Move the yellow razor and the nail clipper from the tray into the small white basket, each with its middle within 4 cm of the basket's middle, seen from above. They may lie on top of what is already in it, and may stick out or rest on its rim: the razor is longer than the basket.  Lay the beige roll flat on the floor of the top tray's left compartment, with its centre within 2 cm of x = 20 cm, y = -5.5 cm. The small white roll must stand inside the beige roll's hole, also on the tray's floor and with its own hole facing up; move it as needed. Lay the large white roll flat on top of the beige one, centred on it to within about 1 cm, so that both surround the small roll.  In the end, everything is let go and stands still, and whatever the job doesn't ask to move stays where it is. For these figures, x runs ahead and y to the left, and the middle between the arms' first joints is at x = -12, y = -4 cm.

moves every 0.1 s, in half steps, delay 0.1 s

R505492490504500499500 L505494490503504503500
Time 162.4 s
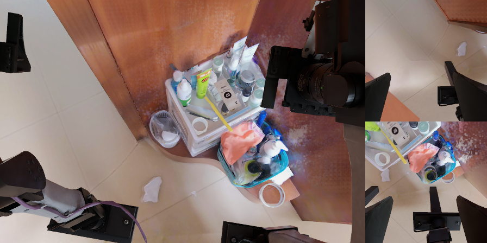C572 R551625303506588547599501485087 L413625324506589546598502482087

R513484481510500497500 L510490480506510506500
R518482471511500496491 L520496469506516506500
R523476466516500497491 L528494462511520507500
R523476466518500497487 L536502453512524505500
R519480467518500497492 L543510451509528503500
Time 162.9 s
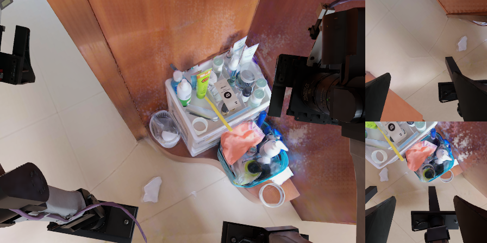C572 R553624299507587549599500485077 L415628319508590543597503476087

R515484460518498498484 L563530432509538501500
R514486450521496500488 L577544417509548501500
R517482440523496499479 L588552407508558500500
R518480436525496499485 L591552411511562501500
R520480435526496496477 L597554421509568501500
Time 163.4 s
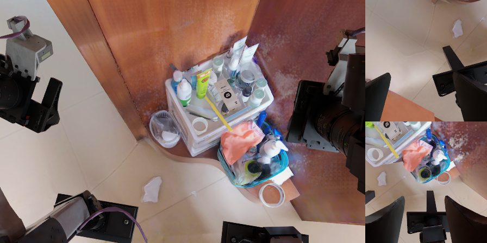C572 R557623288508581558599501484050 L428639301519591538588501453087

R521484435526496496485 L601556428508570504500
R520484443524496495476 L605550442508568504500
R515486453522494495484 L607548452506564505500
R507490468515492495491 L607544468500560506500
R503490476513492496500 L609546479494556508500
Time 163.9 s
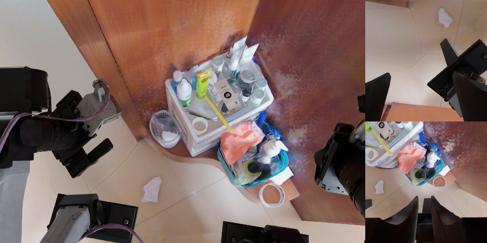C572 R561621275511571569598502482017 L451652287533591525553504415087

R500494485510492497500 L610540489494552508500
R498494488508492498500 L610538491494550508500
R501498502503496497500 L616524501500554506500
R504504513497500499500 L622510508506558505500
R504504513 L628506512504562501500
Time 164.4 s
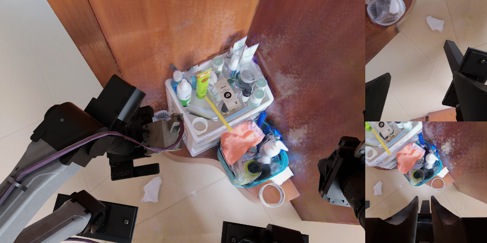C572 R562621272511569571599501484017 L476661284535594505508502400087

R504502511 L634500519505566496500
R502498506 L628502527505568496488
R501494504 L625504532503572497488
R503494503 L616500541507568496484
R503494503 L609496546506566494491
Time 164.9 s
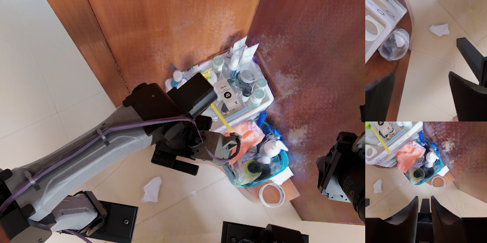C572 R562622274510571570599501485017 L499667288527596489465499406074

R503494503 L596494554507564496484
R503494503 L595496562509564495489
R503494503 L594498567511564496482
R503494503 L593500569512564498488
R503494503 L590504568512564498479
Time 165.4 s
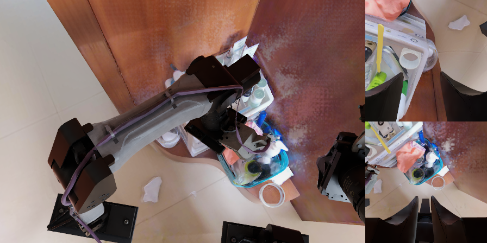C572 R562622274510571570599501485017 L517670300518597481433498426048

R503494503 L588510567511562496485
R503496501 L564530545510548497492
L545548524505536496500
L528540508504524499500
L525530505503516497500
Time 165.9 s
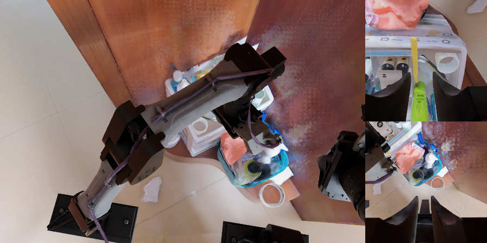C572 R563621274511571570599501484017 L528677309509597479414498449030

L518520503501512497500
L513516502502508499500
L512516492497502499500
L516516484492498496500
L512514484491498497500
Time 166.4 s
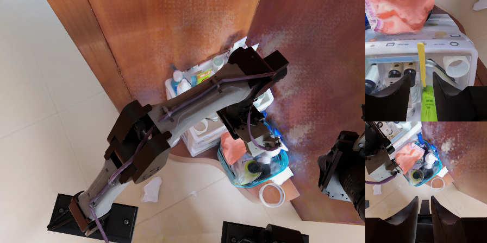C572 R563621274511570570599501484017 L530679310509598480411499454030

L510510486493498498500
L509510489493498498500
L509510489493498498500
L508510491493498498500
L508508491
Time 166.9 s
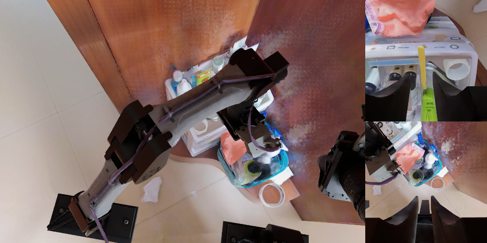C572 R563621274511570570599501484017 L531680309510597479411499454030

L508508491
L508508491
L508508491
L508508491
L506506494
L506504494
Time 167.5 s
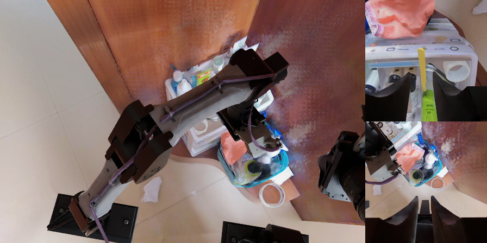C572 R563621274511570570599501484017 L531680308510597478411499453030

L506504494
L507504496
L505504496
L505504496
L505504496
L507502496
L507502496
L505502496
L507502496
L507502496
L508512493501496496500
L510520491505494494500
L503528484
L502514485502496499500
L504500492
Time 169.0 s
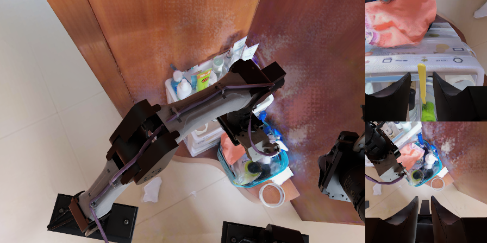C572 R563621274511570570599501484017 L532688307510597478412498452030

L506494498
L504496499503498497500
L501496497
L504496499
L504496499
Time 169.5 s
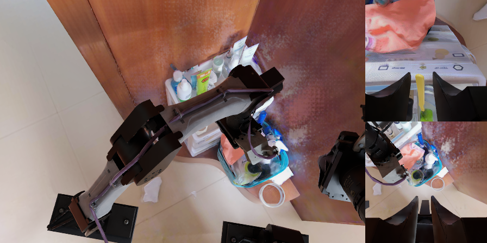C572 R563621274511570570599501484017 L532692306510597477413497451030

L506492498501500497500
L509492495499498496500
L509492495
L509492495
L509492495
L508492498
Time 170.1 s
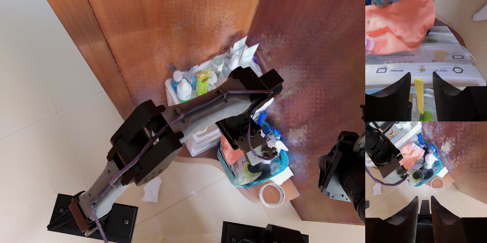C572 R563621274511570570599501484017 L532693306509597477413497451030

L508492498
L506492500
L506492500
L506492500
L506492500
L504492501
L505492503
L505492503
L503492503
L503492503
L503492503503500497470
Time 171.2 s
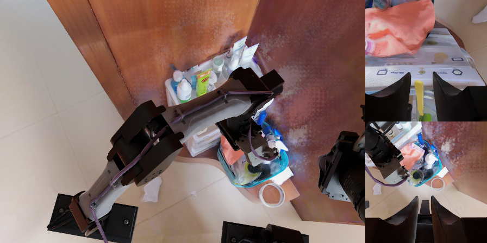C572 R563621274511570570599501484017 L532693305510597476413497451030

L503492503503500497470
L503492501501500497487
L498492501502500499492
L499492503502500499492
L499492503502500499492
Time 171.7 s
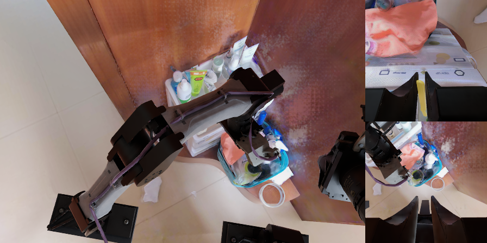C572 R563621274511570570599501484017 L533693305511597477413498451009

L505462503505500494492
L512430505507500489492
L516404497509500489492
L515382489508500487492
L517368474508500487492
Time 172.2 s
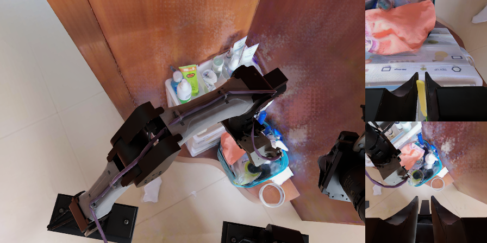C572 R563621274511570570599501484017 L533688304511597477413498451009

L516364464508500487492
L463414457524492484492
L406466454542484481492
R494502500502498499500 L351494446549476483492
R490504501 L339504448550472484492
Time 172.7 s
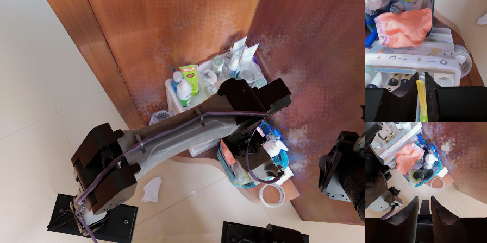C572 R563621274511570570599501484017 L531674295521597486414512451009

R481516506502498499500 L350532469548474481492
R479530513500500500500 L359558492546476479492
R472556525490500501500 L382594526536484482492
R472574536482502502500 L407616550529494487492
R453596552479500500500 L424626559520502496492
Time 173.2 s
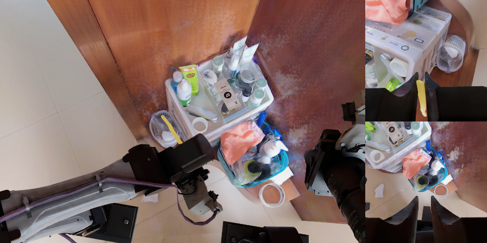C572 R557622277507566575600501491017 L506683287542589518426545450009

R436612564477500501500 L428630550514508504492
R426624565477498499500 L448626541508512504492
R427626563478500496500 L454624535506512505492
R435618554480500496500 L463620530504512505492
R442610548482500495500 L467620527500512506492
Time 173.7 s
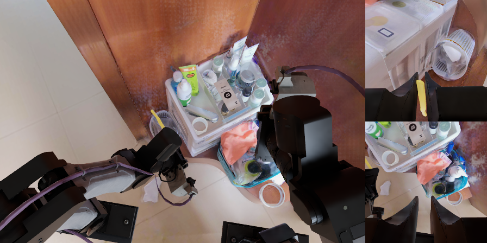C572 R540641293499573568600501500017 L496709301551581530432559455009

R442602541482496497500 L483614539500510506492
R439602538481492500500 L499604551503506503492
R438608536479490498500 L510574545504506501492
R437610532479488498500 L509548537506504500492
R439614527480488498500 L498532521
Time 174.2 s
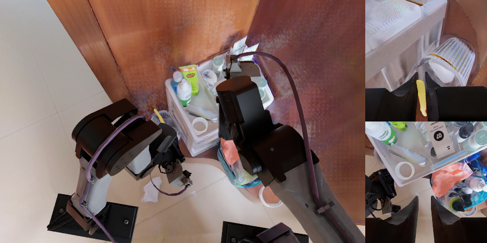C572 R525658306495577564600502506017 L495730309551581529431559459009

R447614525480486498500 L495526518
R473606513482490495500 L493518517
R494596502484494495500 L495512518
R508580493486496494500 L488514495497498503492
R512568492488496495500 L483518474493500504492
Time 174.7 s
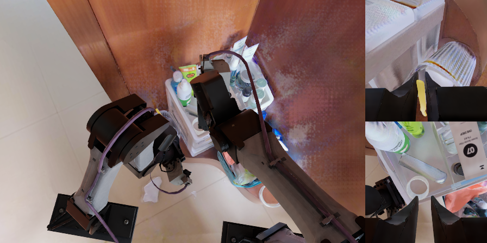C572 R516673314491579561599503510017 L496734310552581528430559460009

R513558489488496495500 L481516474493498504492
R514550485488496495500 L480516477493498504492
R512544484489500493500 L487510485495498504492
R511542482491502492500 L488508489
R512540484491502492500 L489508491
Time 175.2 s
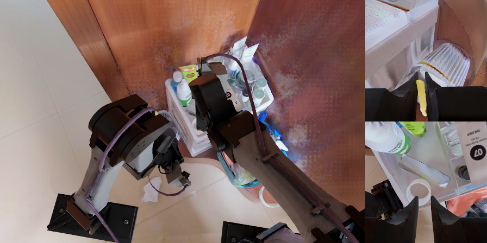C572 R515677315491579560599503511017 L495735309551582527430558458009

R516538483491502492500 L489508491
R514536483491502492500 L489508491
R514536483491502492500 L489508491
R514536483491502492500 L489508491
R512534484489502493500 L489508491
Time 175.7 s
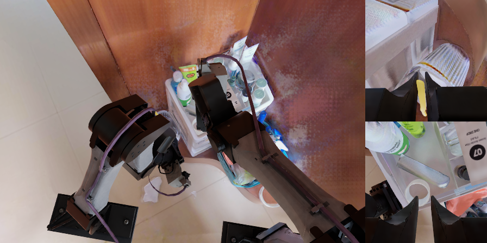C572 R516677315492579561599502511017 L495735308551582527430558458009

R512534484489502493500 L491508492
R512534484489502493500 L494506495
R512532484492502494500 L495504497
R512530484492502494500 L496502499
R512530484492500494500
R512530484492500494500 L497502499
R512530484492500494500
R512532484492500494500 L497502499
R512530484492500494500 L496502499
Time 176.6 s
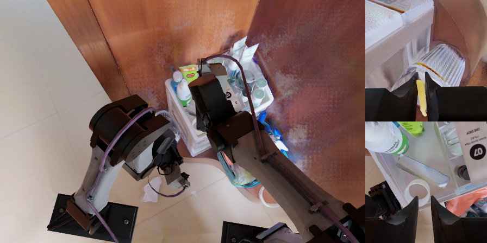C572 R516678314492580560599502510017 L494736307550582526430557457009

R510526486492500494500
R509522489494500495500
R509522489494500495500
R509522489494500494500
R508522491494500495500
R508520491494500495500
R508520491494500495500
R508520491494500495500
R508520491494500495500
R508520491494500495500
R508520491494500495500
R506514494
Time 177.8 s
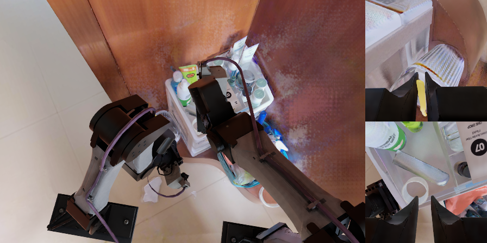C572 R517680313493581558599501510017 L493736307550583526429556457009

R505506496
R503504497
R503504497
R503502497
R503504497
R503502497
R503502497
R503502497
R503504497
R503502497
R503502497
R503482503505496503500
R503460510508490506500
R501438516515484508500
R495416523520478510500
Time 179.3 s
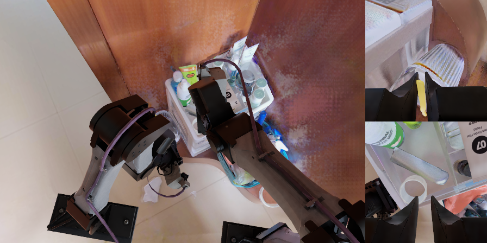C572 R517681313493581558599500512017 L493736307550583526429556457009

R496404522522472510500
R496400522521468508500
R494382529528454510511
R492368534533442511511
R485382540529430512507
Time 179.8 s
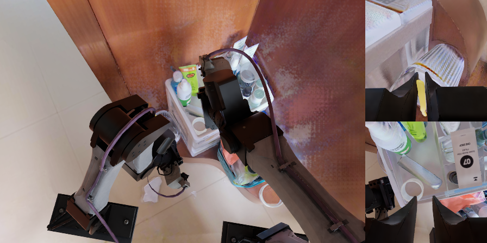C572 R518669316481575563596501527023 L493736307550583526429556457009

R478404543524422509500
R473422542522418510500
R467434542522414510500
R468442537520418510500
R466440534520422510500
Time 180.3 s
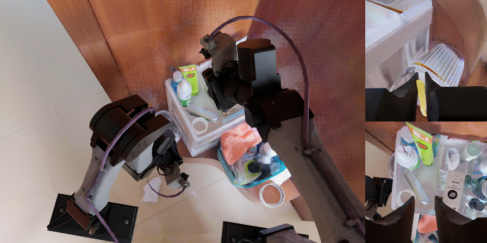C572 R518657324453568556577501563027 L493736307550583526429556457009

R467440535521426512500
R470440537523430514500
R471442541524432516500
R471444541524432516500
R467450548526436517500
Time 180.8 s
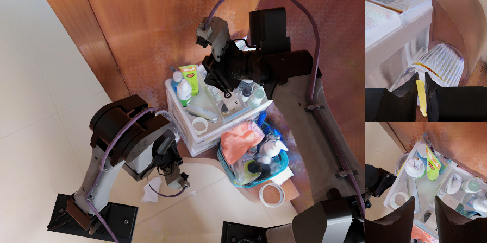C572 R514653331432565534547502588027 L493736307550583526429556457009

R467456554527438519500
R458466547524450518500
R452474540524462518500
R460474527519476515500
R468474518514484512500
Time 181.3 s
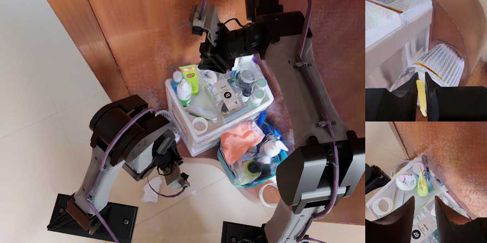C572 R510652340422560518520497598027 L493736307550583526429556457009

R472472511510486512500
R476474510508488512500
R485492505502494508500
R489512497495498504500
R491508497495498504500
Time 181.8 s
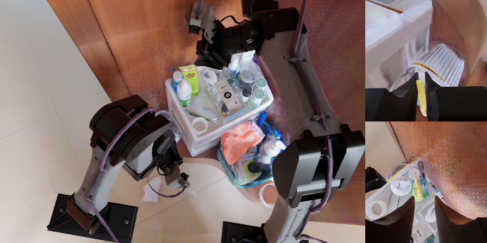C572 R508652342421558517517495598027 L493736307550583526429556457009

R491508497495498504500
R492508496495498504500
R492504496
R492504496
R492504496495498504500
R491504497495498504500
R491502497
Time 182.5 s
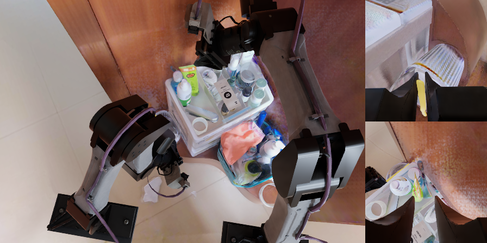C572 R508653342421559517517495598027 L493736307550583526429556457009

R492500494
R492498494
R492498494
R492498494
R492498494
R481492487500496508500
R473488479502494512500
R475500481502498508500
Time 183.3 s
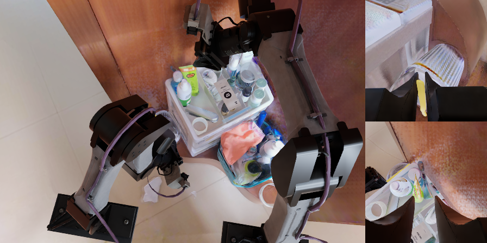C572 R506655342421559516516496599027 L493736307550583526429556457009

R483500486506500505500
R491484490507502502500
R496480495507502502500
R497480499507502502500
R497484499507502502500
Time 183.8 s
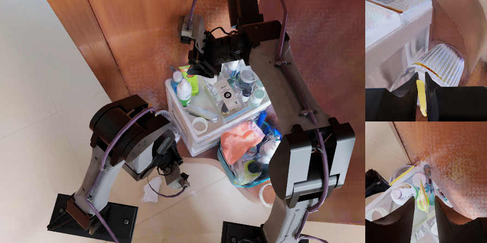C572 R503662340420558514516499599027 L493736307550583526429556457009

R497488499
R497488499504500501500
R497490499
R498490501
R498492501
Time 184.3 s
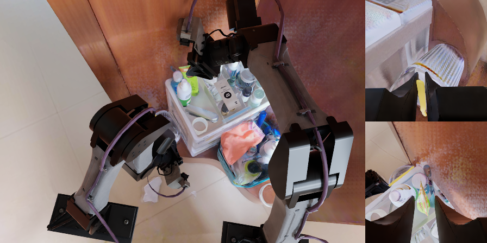C572 R503663340420558514516499599027 L493736307550583526429556457009

R498496501
R497494499
R497492499
R500490500
R501488502
